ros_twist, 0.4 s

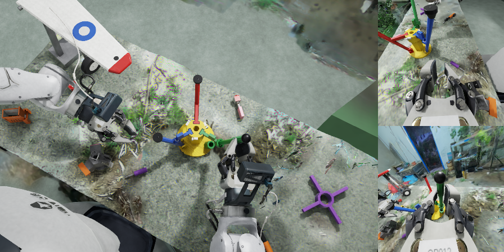R 446 -195 176, 90 43 3, 41 -84 -36, 15. L 352 54 92, 1 -94 -34, -100 -2 0, 17. Camera 176 -213 956, 30 17 -94, 48 -88 0

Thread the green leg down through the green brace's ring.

right_twist: {linear: {x: -0.001, y: 0.007, z: -0.016}, angular: {x: 0.00, y: 0.00, z: 0.00}}
right_gripper: {position: 0.000}
left_twist: {linear: {x: 0.000, y: 0.000, z: 0.000}, angular: {x: 0.00, y: 0.00, z: 0.00}}
left_gripper: {position: 0.016}
